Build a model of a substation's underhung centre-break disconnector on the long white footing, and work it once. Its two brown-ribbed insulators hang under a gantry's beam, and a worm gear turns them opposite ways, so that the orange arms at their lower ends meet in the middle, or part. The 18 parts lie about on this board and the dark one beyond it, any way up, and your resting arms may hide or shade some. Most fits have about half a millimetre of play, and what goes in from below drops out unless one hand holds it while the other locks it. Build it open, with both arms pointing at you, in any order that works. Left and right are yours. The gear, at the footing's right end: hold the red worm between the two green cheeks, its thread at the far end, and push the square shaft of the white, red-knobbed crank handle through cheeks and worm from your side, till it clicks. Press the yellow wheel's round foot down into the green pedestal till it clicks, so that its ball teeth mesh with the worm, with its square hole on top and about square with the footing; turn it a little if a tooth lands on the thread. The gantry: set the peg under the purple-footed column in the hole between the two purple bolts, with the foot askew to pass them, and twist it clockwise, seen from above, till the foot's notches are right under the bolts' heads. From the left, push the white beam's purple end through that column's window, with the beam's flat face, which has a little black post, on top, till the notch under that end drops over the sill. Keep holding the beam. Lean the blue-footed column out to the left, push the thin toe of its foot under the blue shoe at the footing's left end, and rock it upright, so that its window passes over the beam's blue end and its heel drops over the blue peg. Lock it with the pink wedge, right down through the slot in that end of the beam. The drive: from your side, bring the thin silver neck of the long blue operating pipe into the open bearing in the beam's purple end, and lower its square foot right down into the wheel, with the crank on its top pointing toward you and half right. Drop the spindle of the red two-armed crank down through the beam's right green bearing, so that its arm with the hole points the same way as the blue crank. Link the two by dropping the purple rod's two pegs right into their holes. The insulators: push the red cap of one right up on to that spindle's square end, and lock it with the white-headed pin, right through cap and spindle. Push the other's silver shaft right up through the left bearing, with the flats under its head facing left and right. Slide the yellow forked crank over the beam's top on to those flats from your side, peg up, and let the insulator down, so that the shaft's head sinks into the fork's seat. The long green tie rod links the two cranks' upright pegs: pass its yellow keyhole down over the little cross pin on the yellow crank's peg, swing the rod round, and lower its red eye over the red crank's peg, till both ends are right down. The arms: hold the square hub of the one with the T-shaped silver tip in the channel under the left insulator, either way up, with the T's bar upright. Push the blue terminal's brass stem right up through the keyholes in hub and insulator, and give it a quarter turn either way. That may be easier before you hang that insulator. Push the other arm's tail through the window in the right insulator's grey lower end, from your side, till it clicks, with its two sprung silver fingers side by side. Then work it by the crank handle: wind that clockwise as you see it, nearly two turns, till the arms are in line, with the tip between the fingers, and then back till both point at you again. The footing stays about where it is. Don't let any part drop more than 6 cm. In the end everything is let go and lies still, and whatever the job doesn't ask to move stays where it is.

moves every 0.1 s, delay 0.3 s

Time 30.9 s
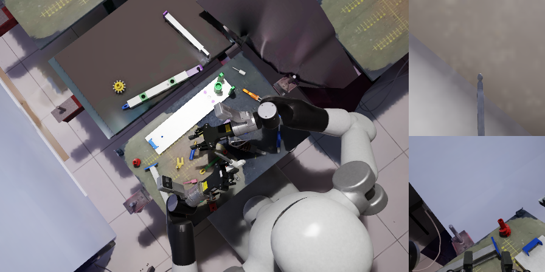C586 R489783268407524472482537591029e625792281 L523746248560436548513449415014e488798138

R483511493504500500500e484507496
R477519493507501499500
R473522487507500498500
R483512492504500499500
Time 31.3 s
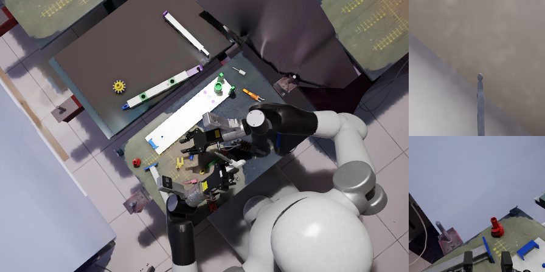C586 R481790265407528475484530594029e618794280 L523746248560436548513449415014e488798138

R483511492504500499500
R477518493507500499500
R473522488507500499500
R483512492504500499500
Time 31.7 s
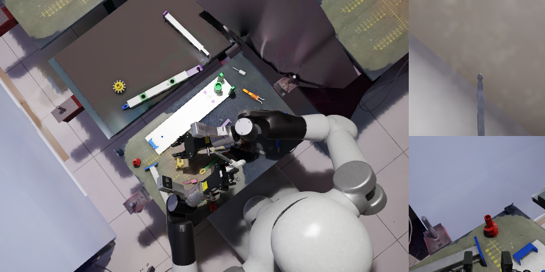C586 R474798262408533479486522596029e611796279 L523746248560436548513449415014e488798138

R483512491504500499500
R477518493507501499500
R476521488507500499500
R483512492505500499500
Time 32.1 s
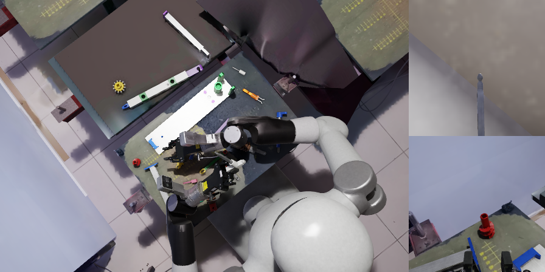C586 R465806259408536482487515598029e603797277 L523746248560436548513449415014e488798138

R486509494504500499500
R486509495504500500500
R487509494503500500500
R489507495503500499500
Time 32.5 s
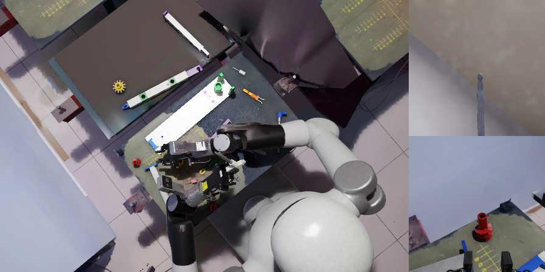C586 R458813256409539486488507599029e597797275 L523746248560436548513449415014e488798138

R490505496
R492503497502500500500
R493503498
R493503497502500500500
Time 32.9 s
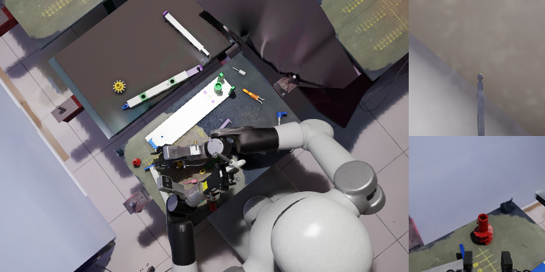C586 R454817255410541487488504599029e592797274 L523746248560436548513449415014e488798138

R494503497
R494502497502500500500
R495501499
R497499499
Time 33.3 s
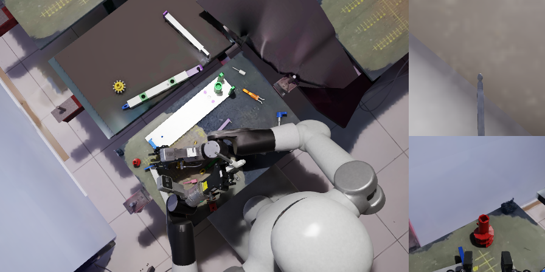C586 R452819254410542488488502599029e590797273 L523746248560436548513449415014e488798138

R499498499
R499498499
R499498499
R499498499
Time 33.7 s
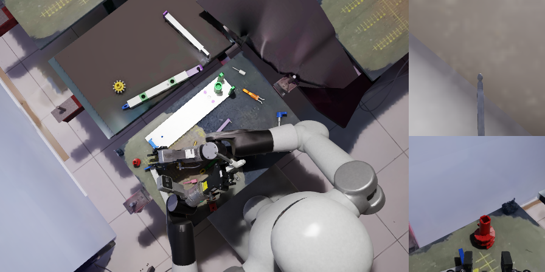C586 R451819253410542489488500599029e588797273 L523746248560436548513449415014e488798138

R499498499
R499498499
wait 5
R487506499500498500500
R477510498
R476510499500498500500
R482508498
R485507500
R488506498
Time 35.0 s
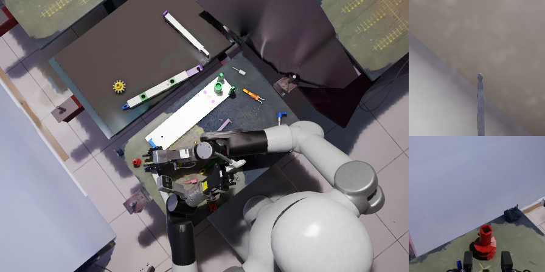C586 R444822252410541486485501599029e583795271 L523746248560436548513449415014e488798138

R490505498500499500500
R493504499e492493503
R494503500e493493504
R494503501
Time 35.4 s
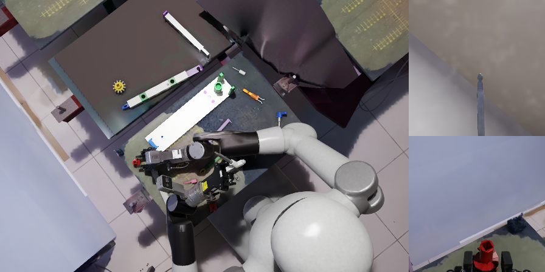C586 R439824252410541486484500599029e578793270 L523746248560436548513449415014e488798138

R493504500
R494504499
R496502499
R497502500
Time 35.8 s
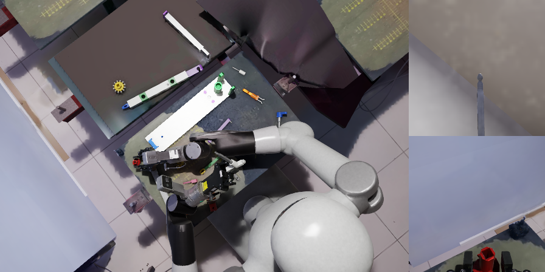C586 R436825252410541486484500599029e575791270 L523746248560436548513449415014e488798138

R499501500500500500472
R500501500500500500472e499496504
R500501501500500500483e499496504
R500501503501500499487
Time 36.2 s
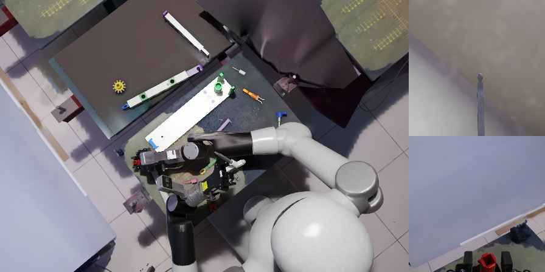C586 R435826252410541485484500599018e573791269 L523746248560436548513449415014e488798138

R501501502500500499488
R501501501500500500488
R501502501
R501502501
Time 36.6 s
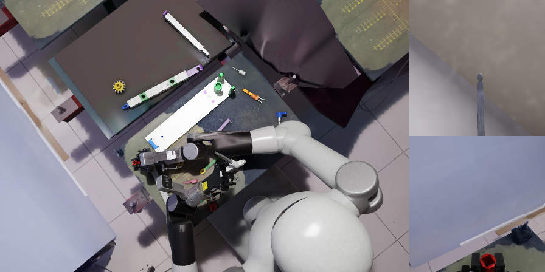C586 R435826251410541485484500599014e573790270 L523746248560436548513449415014e488798138

R501502502
R501502502
R501502501
R501502501
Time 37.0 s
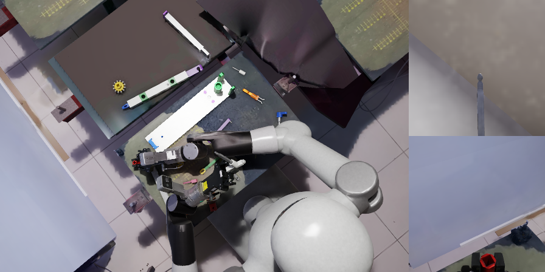C586 R435826252410541485484500599014e574789271 L523746248560436548513449415014e488798138

R501502501
R501502501
R501502501
R501502501
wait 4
R501486501
R503471502501499500490
R513465513508495501490
R524469524515492501490
R528478529516492501490
R527482526515492501490
R520489519511494501490
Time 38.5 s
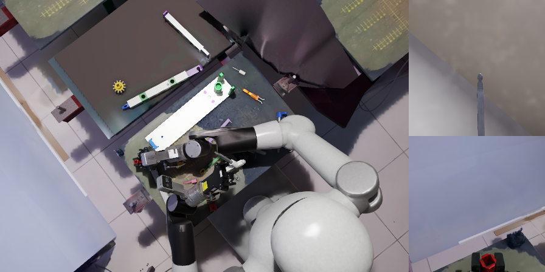C586 R441816255411543484477490597014e578786278 L523746248560436548513449415014e488798138

R519489519511494501490
R523488520513492501490
R519489520511494501490
R519490520511494500490
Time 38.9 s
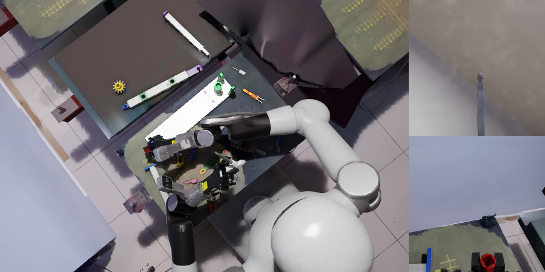C586 R450811263413546482467474591014e587780288 L523746248560436548513449415014e488798138

R524489520513492501490
R518489519510495501490
R519492519511495500490
R524491519513492501490
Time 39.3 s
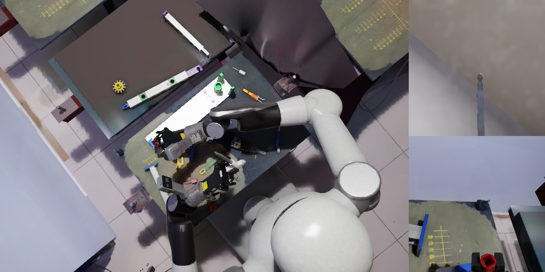C586 R459808271414548480458459581014e594774295 L523746248560436548513449415014e488798138

R519492519510495501490
R519493519511495501490
R524491519513491501490
R519493519510495500490
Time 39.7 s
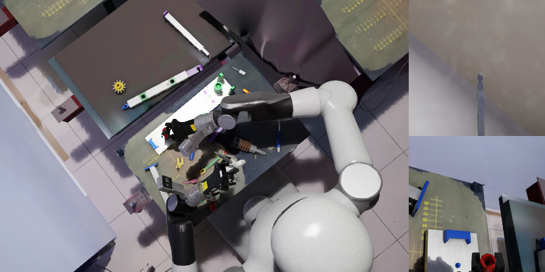C586 R468805278416551481452447570014e603767299 L523746248560436548513449415014e488798138

R519493520511495500490e518492503
R524493519513492501490e522491503
R518494519509495501490
R519496518510495500490
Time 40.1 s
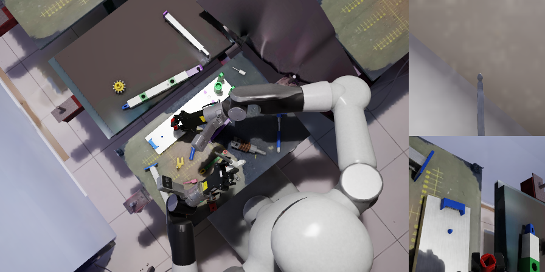C586 R476804284418554480445437555014e610762301 L523746248560436548513449415014e488798138

R524494520513492501490
R519495518510495501490
R519496518510495500490
R524496519513492501490
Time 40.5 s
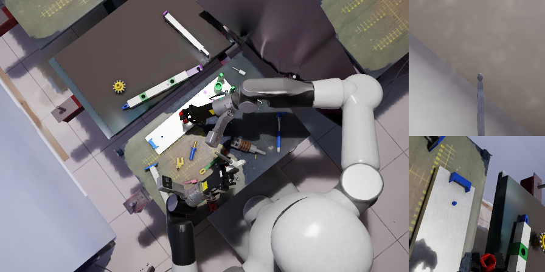C586 R486802292419556481441429538014e618759302 L523746248560436548513449415014e488798138

R519496519510495501490
R519497518510495500490
R523497520513492500490
R519497518510495501490
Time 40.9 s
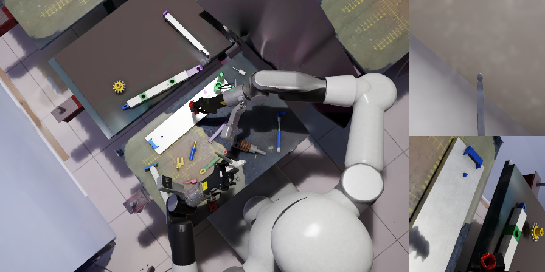C586 R494802299421558483439424522014e625755302 L523746248560436548513449415014e488798138

R519498519510495501490
R524499520513492501490
R519499518510495500490
R519500518510495500490
